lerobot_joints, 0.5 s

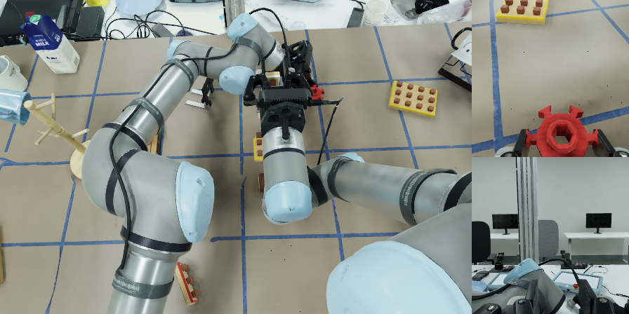R joints 112 -58 116 -239 -112 0, 616 -83 300, 100 1 -1, 1 -100 0, 43. L joints -109 -159 -37 -69 45 83, 729 -224 32, -18 -68 -71, -97 25 1, 64. Camera 177 -20 802, 42 4 -91, -2 -100 -5
{"right_j1.pos": 112.1, "right_j2.pos": -57.6, "right_j3.pos": 116.1, "right_j4.pos": -239.0, "right_j5.pos": -111.8, "right_j6.pos": -0.5, "right_grip.pos": 49, "left_j1.pos": -109.4, "left_j2.pos": -159.4, "left_j3.pos": -37.4, "left_j4.pos": -69.1, "left_j5.pos": 45.2, "left_j6.pos": 83.5, "left_grip.pos": 73}

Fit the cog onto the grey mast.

{"right_j1.pos": 112.1, "right_j2.pos": -57.6, "right_j3.pos": 116.1, "right_j4.pos": -239.0, "right_j5.pos": -111.8, "right_j6.pos": -0.5, "right_grip.pos": 49, "left_j1.pos": -105.5, "left_j2.pos": -151.1, "left_j3.pos": -34.5, "left_j4.pos": -84.3, "left_j5.pos": 45.1, "left_j6.pos": 89.4, "left_grip.pos": 27}
